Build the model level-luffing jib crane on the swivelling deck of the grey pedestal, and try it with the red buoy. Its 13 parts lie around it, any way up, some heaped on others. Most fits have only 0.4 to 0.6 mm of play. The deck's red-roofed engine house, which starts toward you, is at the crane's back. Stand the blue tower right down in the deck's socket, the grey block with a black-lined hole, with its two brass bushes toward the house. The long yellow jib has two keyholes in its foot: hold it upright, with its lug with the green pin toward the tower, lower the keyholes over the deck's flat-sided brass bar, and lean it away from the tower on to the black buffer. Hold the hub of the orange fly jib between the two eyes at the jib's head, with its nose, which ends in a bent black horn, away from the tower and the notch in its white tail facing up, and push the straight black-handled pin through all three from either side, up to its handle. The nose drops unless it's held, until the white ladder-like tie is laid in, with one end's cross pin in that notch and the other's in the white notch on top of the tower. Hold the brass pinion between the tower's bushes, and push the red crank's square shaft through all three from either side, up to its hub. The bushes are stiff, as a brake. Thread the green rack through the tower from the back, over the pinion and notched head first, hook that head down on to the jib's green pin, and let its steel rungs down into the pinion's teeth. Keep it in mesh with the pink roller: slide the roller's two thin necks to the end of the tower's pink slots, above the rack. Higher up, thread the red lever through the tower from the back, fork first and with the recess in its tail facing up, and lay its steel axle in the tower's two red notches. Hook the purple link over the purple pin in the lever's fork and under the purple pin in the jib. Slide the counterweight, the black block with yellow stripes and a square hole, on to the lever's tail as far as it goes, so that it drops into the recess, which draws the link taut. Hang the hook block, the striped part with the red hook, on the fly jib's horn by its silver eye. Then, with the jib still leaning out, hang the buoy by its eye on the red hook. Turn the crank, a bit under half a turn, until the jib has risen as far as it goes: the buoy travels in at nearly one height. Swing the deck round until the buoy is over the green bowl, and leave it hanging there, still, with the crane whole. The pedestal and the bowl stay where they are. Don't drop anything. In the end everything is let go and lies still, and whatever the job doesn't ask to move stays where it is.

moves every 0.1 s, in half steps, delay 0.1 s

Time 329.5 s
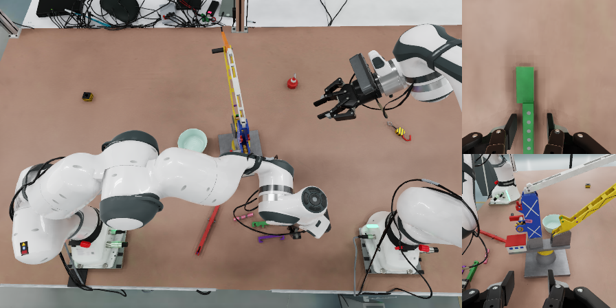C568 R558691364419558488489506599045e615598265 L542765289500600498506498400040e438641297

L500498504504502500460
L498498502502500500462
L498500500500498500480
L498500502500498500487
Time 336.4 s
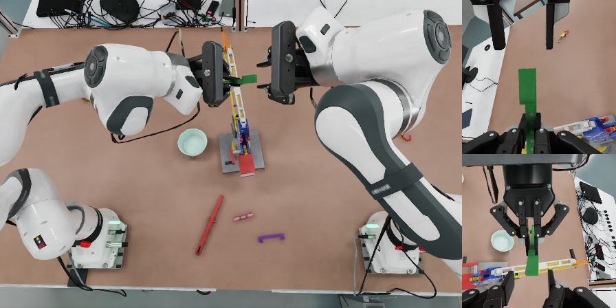C568 R509634355444572542501450587045e606618229 L496650364567565537499550413013e355597278

L504498502
L502498502
L502496502
R500504500 L502496502
R498506500 L502496502
R490516506
R482526513
R479532521
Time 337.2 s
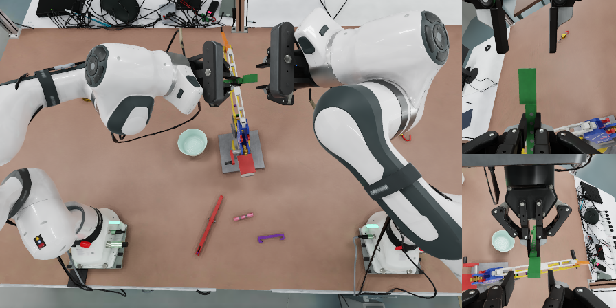C568 R509635355445572541500450587045e605618229 L496650364567564537499550414013e355597278

R475534525
R481524523
R481522523
R481518521
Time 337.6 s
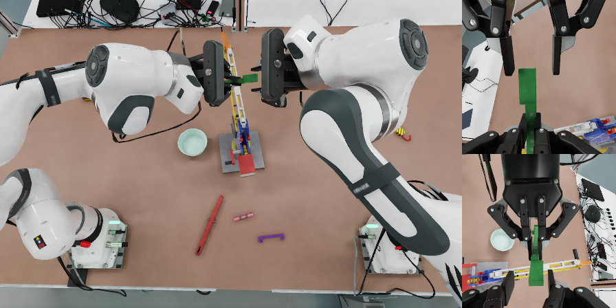C568 R506640357446573542500450587045e602618230 L497650364567564537499550414013e356597278

R481516519
R482512517
R482512515
R482510515
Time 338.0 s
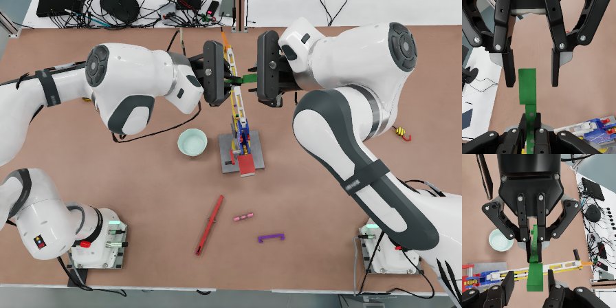C568 R504642358446573542501450587045e601618231 L497650364567564537499550414013e356597278

R482508513
R484508512
R484506512
R486504510
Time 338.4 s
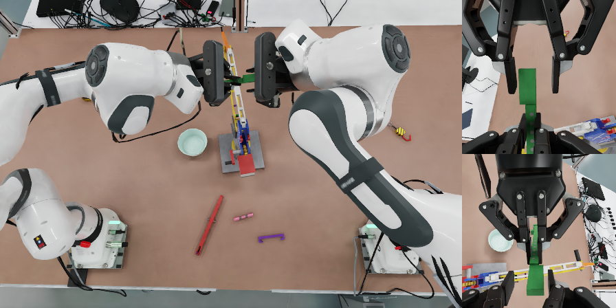C568 R503644359446573542501450587045e601618232 L497650364567564537499550414013e356597278

R486502510
R488500508
R488498506
R488496506
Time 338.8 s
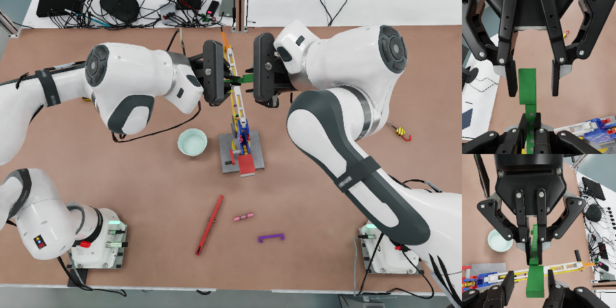C568 R503645360446573542501450587045e600617232 L497650364567564537499550414013e356597278

R488496506
R490498504500498502460
R490498500498498502460
R492496498498498502460
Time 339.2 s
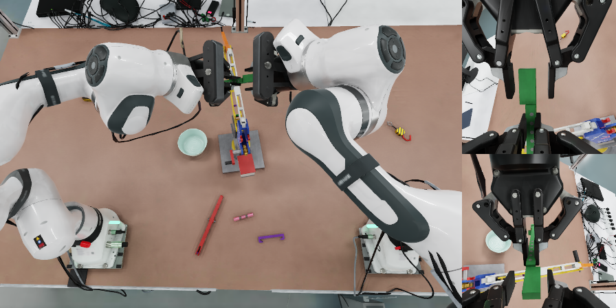C568 R503645361446572543501450586036e600617233 L497650364567565537499550413013e356597278

R494496496500498500472
R494496492500500500480
R496496492500500500480
R496496492500500500480
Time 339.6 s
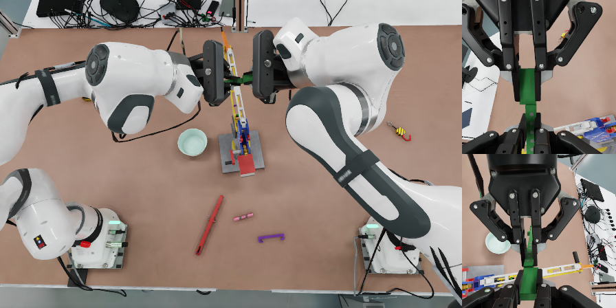C568 R502645362445572542501450587020e601616234 L496650364567565537499550413013e356597279

R496496492
R496496492
R496496492
R496496492
R496496492
R496496492
R496496492
R496496492
R496496492
R496496492
R496496492
R496496492
R496496492
R496496492 L500498500
R496496492 L500498500500500500514
R496496492 L498498500500500500512
R496496492 L498498500500500500512
R500498496 L498498498
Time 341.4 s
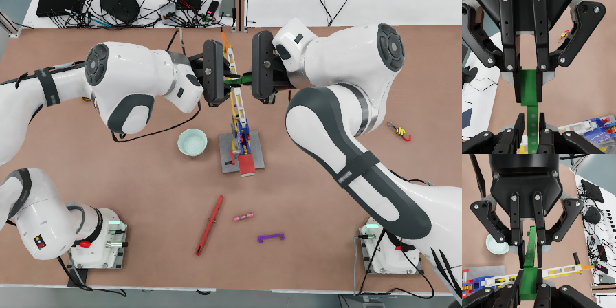C568 R501644361444572542500450587020e601616234 L496650364567565537499550413023e356597279

R508502506 L492496496
R510506508 L486490494
R510506508 L474478487
R510506508 L461468481
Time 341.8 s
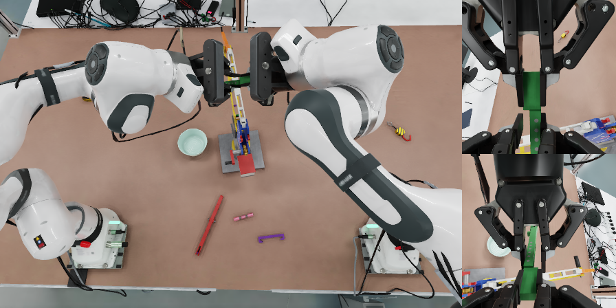C568 R500644360444572542500450586020e601616234 L496649364567565536499550413025e355597278

R510506508 L447456474
R510506506 L437448470
R510504504 L445462476
R508504502 L457480481
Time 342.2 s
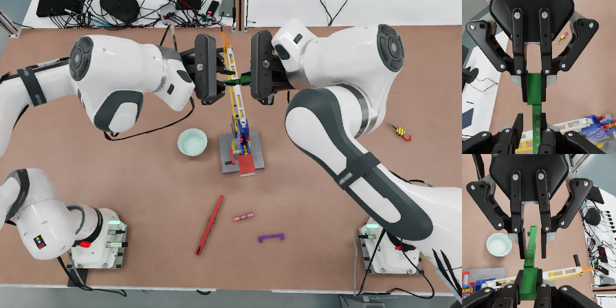C568 R501644360444572542501450587020e601615234 L492643362567565536499550413025e351598275

R506502500 L472502489
L480516493
L484520494
L484516496
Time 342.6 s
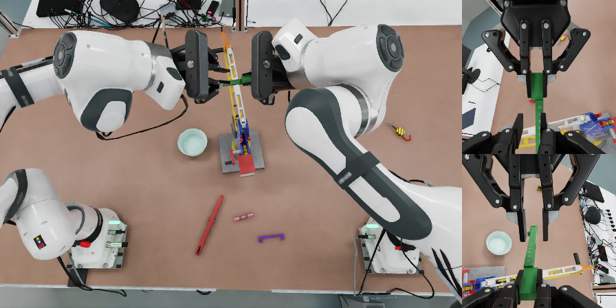C568 R501645361445572542501450587020e601615234 L490640360567565536499550413025e347599273

L486510496
L488502496
L490498498
L494496500
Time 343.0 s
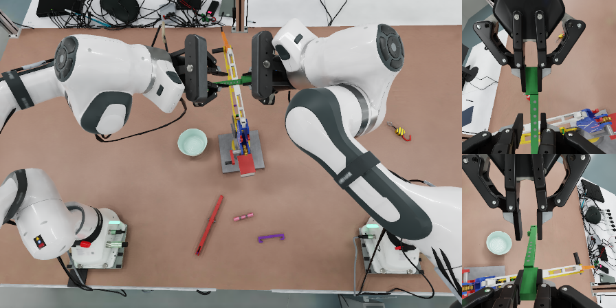C568 R502645361445572542501450587020e601615234 L489642359567566536498549413025e347600273

L498496502
L500498504
L502500506
L504500506
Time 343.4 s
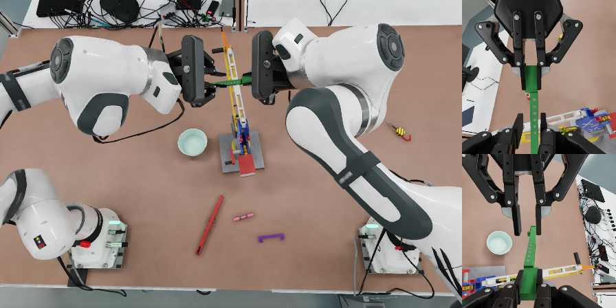C568 R502645361445572542501450587020e601615234 L488642359567565536499550413025e345600272

L504500504
L504500504
L504502502
L504502502
L504502502
L504502502
L504502502
L504502502
L504502502
L504502502
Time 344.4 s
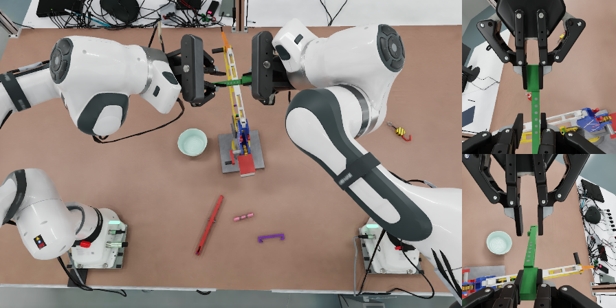C568 R502644360445572542501450587020e601616234 L487642359567565536499550413025e346600272

L504502502
hold
hold
hold
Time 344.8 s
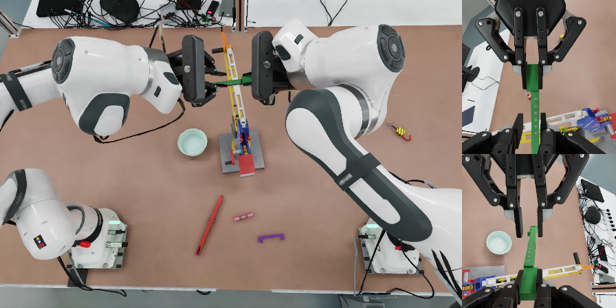C568 R502644360445572542501450587020e601616234 L488642360567565536499550413025e346600272

hold
L500496502
L498498502498498500500
L494498504496496500500
L474506513484488500500
L455514521472480501500
R498500494498498500490 L425534524450468501500
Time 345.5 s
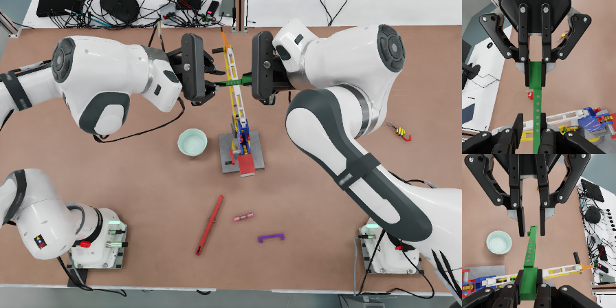C568 R502645360445572542501450587020e601616233 L487643361566566537502548412025e346600272

R498498488 L399548523434460498500
R501492456488496496490 L386566507420454494500
R502486426480494495490 L380578488414452491500
R517482385468492489490 L387586463410452485500
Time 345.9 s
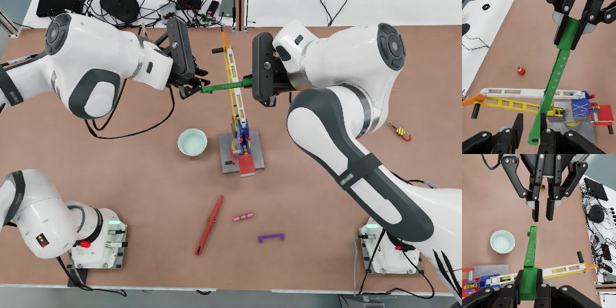C568 R502645358446574539500453589020e602616233 L474652368558576529522520405025e345600271

R526478357461492483490 L394594443407452481500
R548492349457496473490 L408590427409454477500
R564508350455498463490 L417584416409454473500
R578532368461504453490e530490501 L435562412415458471500
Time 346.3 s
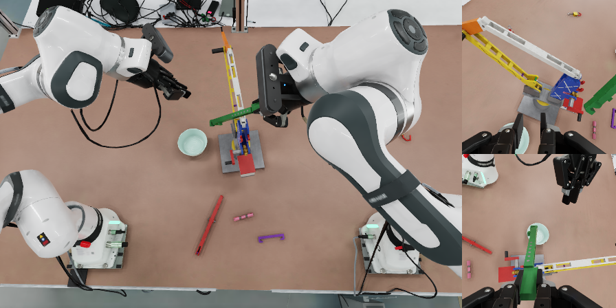C568 R509645337454586520494474596020e607616230 L459666366558581510547476415025e341602271

R585550383466506445490e518488507 L447546412421462468500
R585562405480510437490 L466524421437472472500
R584568419490510430490 L478508429451480473500
R576566440506512426490 L490496442467488479500
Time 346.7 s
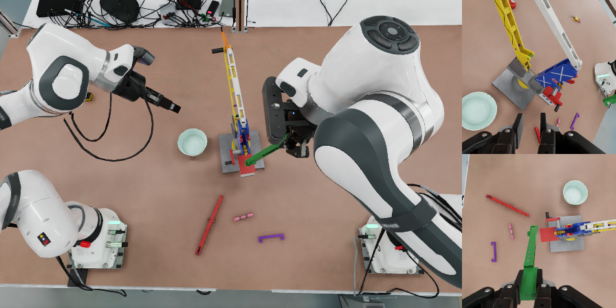C568 R524653318484598506494493600020e610617228 L451676359566575495558444441025e336604269

R569562454520512423490 L497488450480496485500
R555552476540512427490 L501484456486500486500
R544542493554510430490 L503484460490502488500
R520536507572508440490e448604428 L503484464490502488500
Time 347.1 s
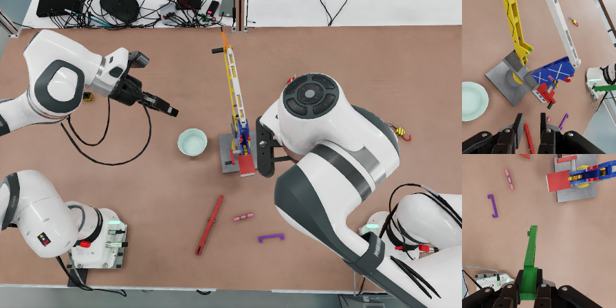C568 R537664310524596514499486599020e607621225 L450676357569572493559438448025e334605267

R502532514582506448490e450628419 L501486464492504488500
R472534515593502461490 L499488468494504490500
R446538516601494471490 L499490478498504492500
R424554510606486485490 L502494486
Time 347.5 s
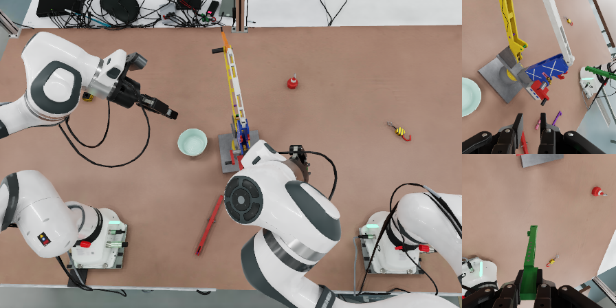C568 R539670309549575545498450586020e603636215 L450675354571569490557434451025e332606266

R414570503606478493490 L504498494
R410590489602468503490 L506500500
R409600475598460509490e558688442 L506502504
R417604460586454515490e581656456 L506502506e514492504
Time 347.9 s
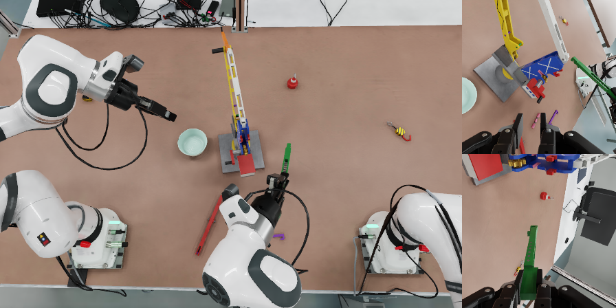C568 R526683307547542578493414551020e602662204 L450674352573568489555433450025e330608265

R424602448573450518490 L504502506e516492502
R436588448555450518490 L502504508
R443572452543452517490e580566488 L500504508
R451550471530458511490e558530492 L500506508
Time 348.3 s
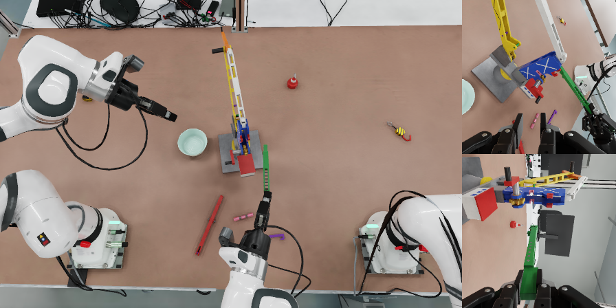C568 R517701300527512596496401513020e612683199 L450674351573567489554432450025e330608265

R460540485520466507490 L500506508
R468528501508474502490 L500504508
R472518511502482498490e504456496 L500502508
R476510509500484496490e498440496 L500500508
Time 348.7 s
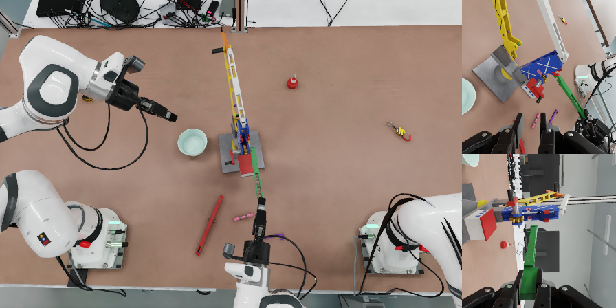C568 R513705299515499599502400499020e617688199 L450675352573568489555433450025e331607265

R480516503496488494490 L500498506
R484528494488488492490 L500496502
R486532488484490492490e500430496
R486530486484490492490e502432496
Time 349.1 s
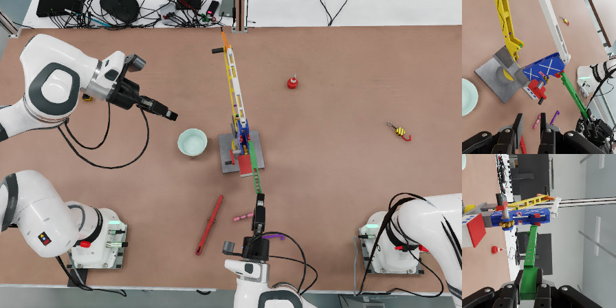C568 R512703301514494599503400493020e616687199 L450675353572568489555434450025e332606265

R486532486484490492490
R490530488484492494490
R494524490486494496490
R498514492490498498490
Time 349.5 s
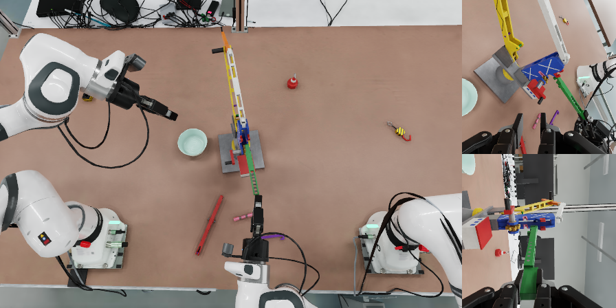C568 R511706300510497599501400497020e616682198 L450675352572568489555433450025e332606265

R500506494494498498490
R500502496
hold
hold
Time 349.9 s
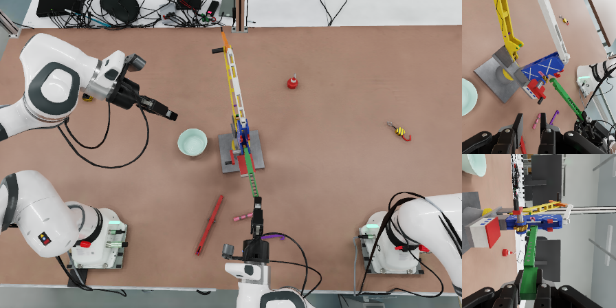C568 R510707299509501600500400501020e616678198 L450675352572568489555433450025e332606265

R500496500
R500496500
R500494500
R498494500
R498494500
R498494500
R498494500
R498494500
R498494500
R498494500
R498494500
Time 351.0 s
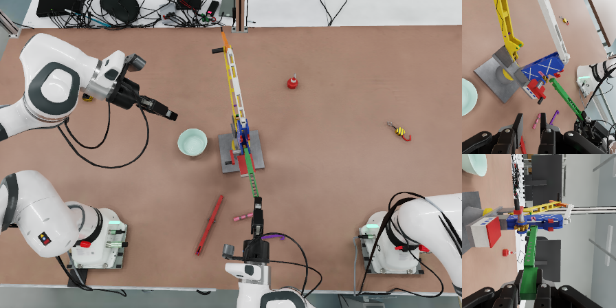C568 R511708299509501600500400501020e616678198 L450675352572568489555433450025e332606265

R500496500
hold
hold
hold
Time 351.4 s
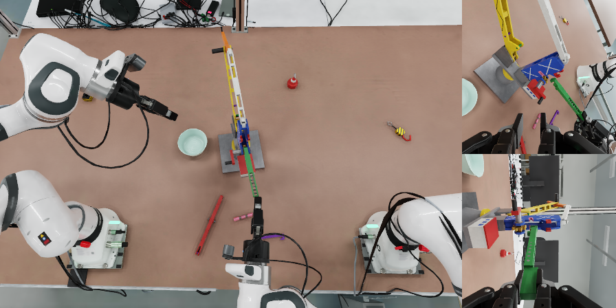C568 R510707299508499600500400499020e617679198 L450675352572568489555433450025e332606265

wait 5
R500502502
R500502504
R498502514496502502490e484462502
R499502522e478454505
R497502526
R495506528
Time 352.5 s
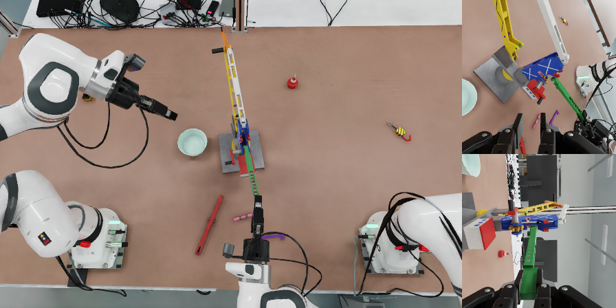C568 R511706301509498600501400498020e617679198 L450674352573568489555433450025e332607265

R497508522494500500490
R496510516492500500490e474430507
R496510512492500500490e476426509
R498514510490500500490
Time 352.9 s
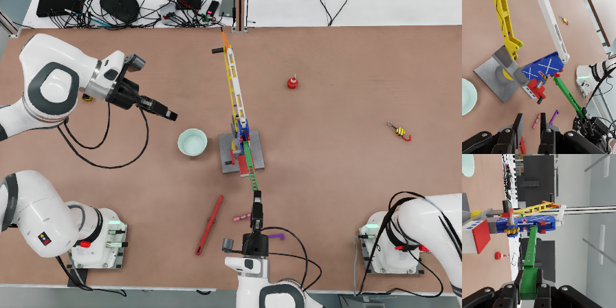C568 R510704304508496600501400496020e615679198 L450674352572568489555433450025e332607265

R498520510488502500490
R498522510488502500490
R496522510490500500490
R496520510492500500490
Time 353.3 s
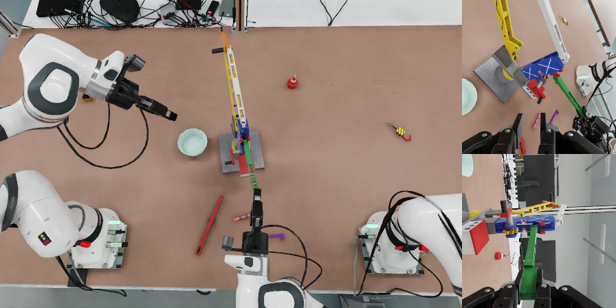C568 R510704305509497600502400497020e614676198 L450674352573568489555433450025e332607265

R496520510492500500490e476440509
R498518510492500498490e476438511
R496520510490500498490
R496520508490502500490
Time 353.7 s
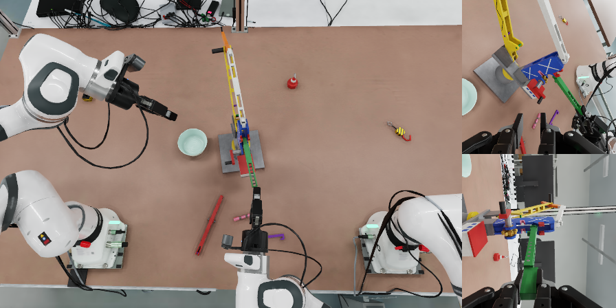C568 R510704306508496600501400496020e613675199 L450674352573568489555433450025e332607265

R498520506490502500490
R498520504490500500490
R496518502490500500490
R496518500492500500490
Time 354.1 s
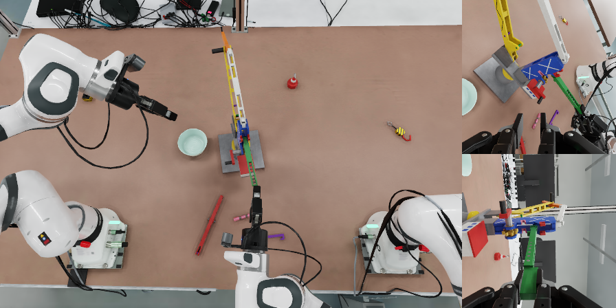C568 R510704307509497600502400497020e612674199 L450674352573568489555433450025e332607265

R498518500492500500490
R498518500490500500490
R498516498490500500490
R498510496490500500490
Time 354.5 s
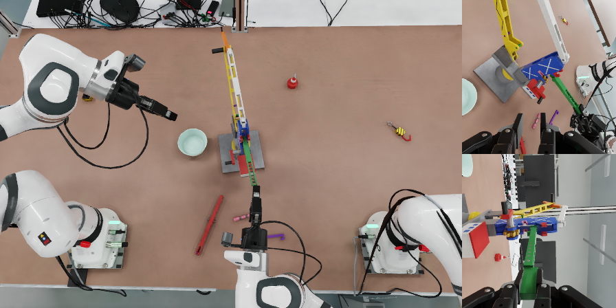C568 R509706308509497600502400497020e611671199 L450674352573568489555433450025e332607265

R500506496494500500490
R500502496
hold
hold
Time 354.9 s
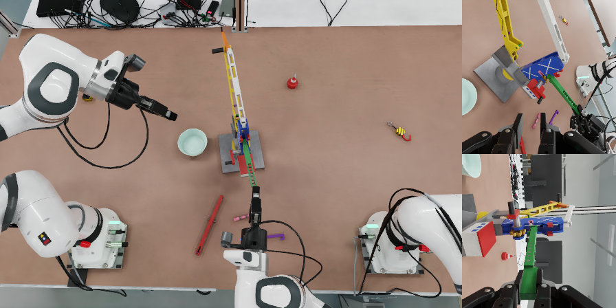C568 R509707307509502600502400502020e610667200 L450674352573568489555433450025e332607265

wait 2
R500496502
R500496502
R500494500
R498494500
R498494500
R498494500
R498494500
R498496500
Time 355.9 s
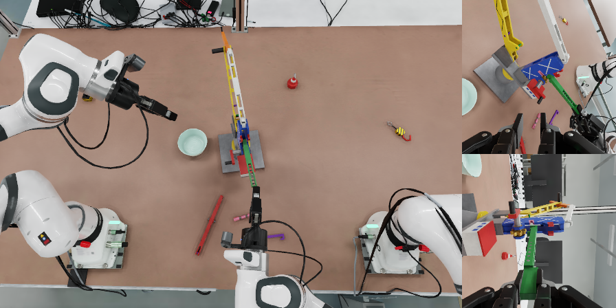C568 R510707307509502600502400502020e610667200 L450674352573568489555433450025e332607265

R498496498
hold
R498500496
R500500496
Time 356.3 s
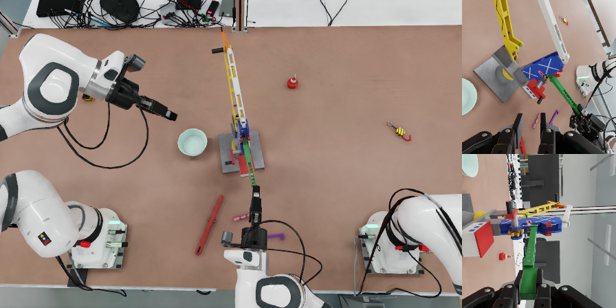C568 R509707308509500600502400500020e611668200 L450674352573568489555433450025e332607265

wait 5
R502502502
R504502506498496500490
R508504510498494500490
R512504516498490500490
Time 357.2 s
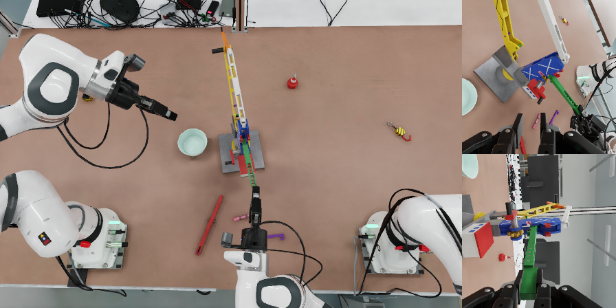C568 R509706307508500600502400500020e611669200 L450674352573568489555433450025e332607265

R517504518498486500490
R519502519500484500490
R521502517500484500490
R516500516500486500490e534486497
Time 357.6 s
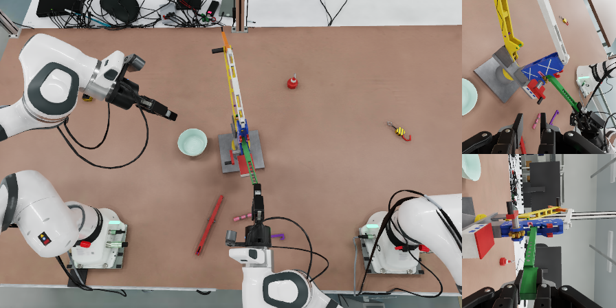C568 R511707310503501600502400501020e614668199 L450674352572568489555433450025e332607265

R512500514502488500490
R506498512502490500490
R502500512502494500490
R500500512
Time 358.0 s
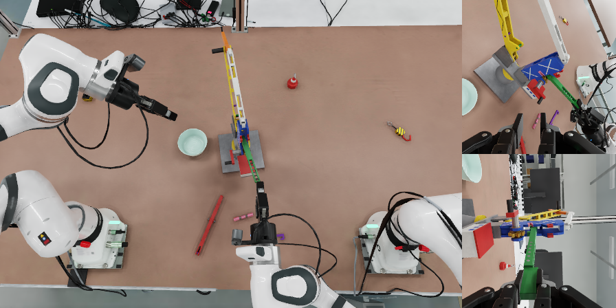C568 R512707311498501600502400501020e618668198 L450674352572568489555433450025e332607265

R498498512
R498498512
R496500514
R496500516
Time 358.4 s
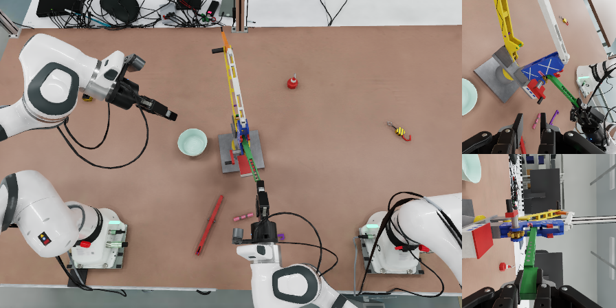C568 R513707312498501600503400501020e618668198 L450674352572568489555433450025e332607265

R496500516
R494500516
R492500516502502498490
R486500514502506498490e466488507
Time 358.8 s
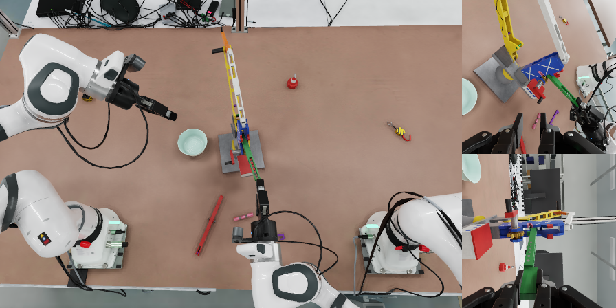C568 R513707313498501600503400501020e617668198 L450674352572568489555433450025e332607265

R482500513502510498490
R478502509502514498490
R476502509502516498490
R478502507502516498490
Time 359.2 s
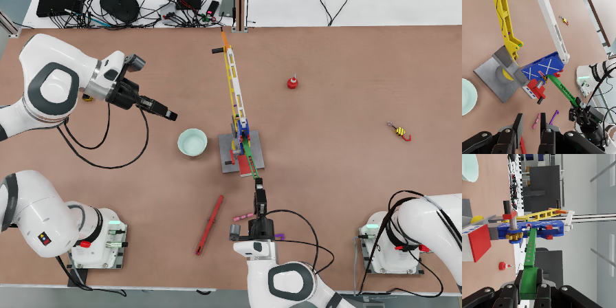C568 R511707314501501600503400501020e614668199 L450674352572568489555433450025e332607265

R480504503500516496490
R484504502500512496490
R488506502500508496490
R494506502500506496490
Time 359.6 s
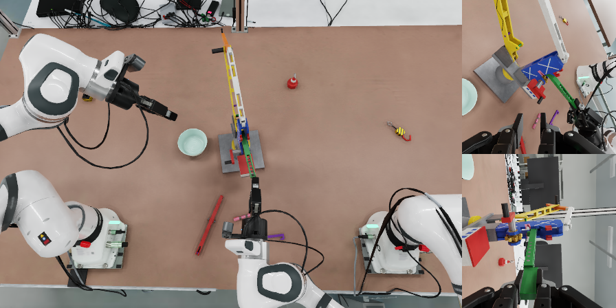C568 R509706315507500600504400500020e609668200 L450674352572568489555433450025e332607265

R496506502500504494490
R496506500500504494490
R496506500500504494490
R498506500500504494490
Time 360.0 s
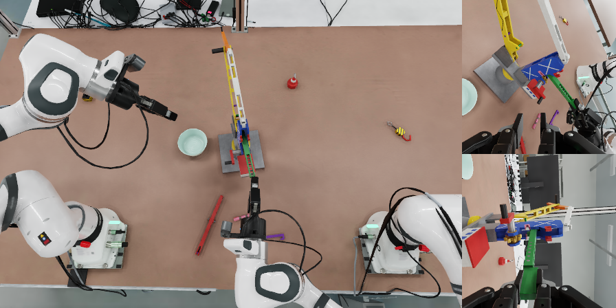C568 R508706315508500600504400500020e607668200 L450674352572568489555433450025e332607265

R498504500
hold
hold
hold
